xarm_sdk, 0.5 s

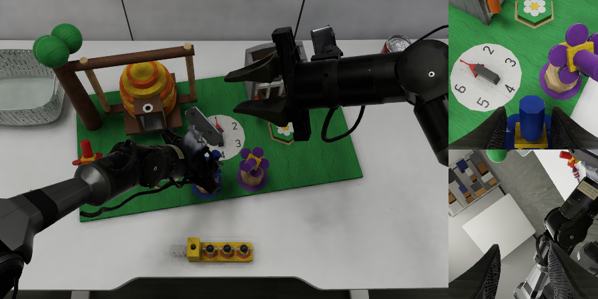R 302 -24 400, 14 90 -41, -55 -27 -79, 37. L 326 24 120, 38 -44 -81, -76 -64 0, 33. Camera -1 -8 889, 41 1 -91, 2 -100 0
right.set_servo_cartesian([302.1, -24.4, 399.7, -117.3, 27.5, -22.3])
right.set_gripper_position(316)
left.set_servo_cartesian([325.5, 24.1, 120.1, -179.7, -35.6, -50.0])
left.set_gripper_position(282)

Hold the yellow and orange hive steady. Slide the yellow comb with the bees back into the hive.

right.set_servo_cartesian([374.1, -0.3, 331.8, -122.9, -14.9, -3.5])
right.set_gripper_position(322)
left.set_servo_cartesian([293.6, 46.4, 154.4, -179.7, -34.1, -53.2])
left.set_gripper_position(294)
